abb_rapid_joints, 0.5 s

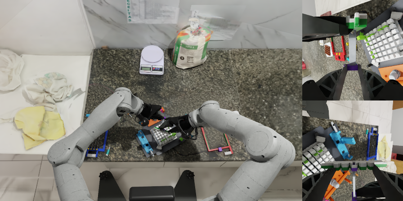R joints 40 -57 -74 -99 -17 -38 -21, 408 -81 180, 1 71 -70, 2 70 71, 67. L joints 24 -61 -22 -79 17 -45 -52, 472 -69 179, 0 -71 -70, 0 70 -71, 23. Camera 8 12 1236, 47 -2 -88, -2 -100 2
T_ROB_R: MoveAbsJ [40.4,-56.9,-74.1,-98.8,-17.1,-38.3,-21.5], vmax, fine, tool0;
T_ROB_R: g_MoveTo 67.2;
T_ROB_L: MoveAbsJ [24.0,-61.0,-22.2,-79.0,16.7,-44.9,-52.0], vmax, fine, tool0;
T_ROB_L: g_MoveTo 22.5;

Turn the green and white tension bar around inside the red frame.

T_ROB_R: MoveAbsJ [40.4,-56.9,-74.1,-98.9,-17.2,-38.3,-21.4], vmax, fine, tool0;
T_ROB_R: g_MoveTo 60.8;
T_ROB_L: MoveAbsJ [25.3,-58.3,-22.2,-84.6,16.3,-41.9,-52.4], vmax, fine, tool0;
T_ROB_L: g_MoveTo 11.1;
